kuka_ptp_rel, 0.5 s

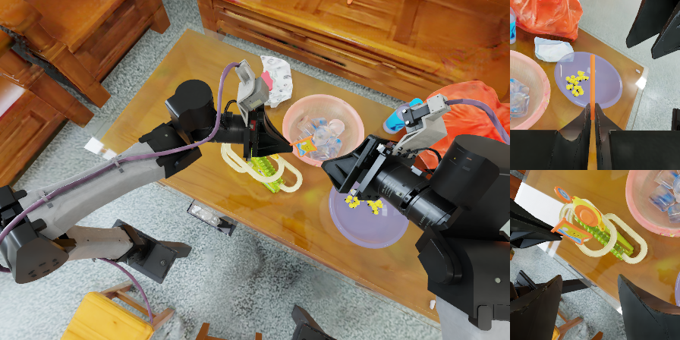R joints 22 92 107 -50 -25 18, 354 -77 573, 52 67 -52, 46 -74 -49, 54. L joints -21 87 68 16 45 -19, 364 28 538, 40 -92 -4, -85 -39 36, 3. Camera 151 -3 986, 29 14 -95, 44 -90 0

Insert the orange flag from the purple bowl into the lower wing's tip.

R: PTP_REL {A1 -5.42, A2 -1.90, A3 -8.40, A4 6.87, A5 -25.37, A6 -30.14}
R: GRIP(54.5)
L: PTP_REL {A1 4.03, A2 -6.49, A3 -6.50, A4 7.65, A5 15.26, A6 14.51}
L: GRIP(0.0)
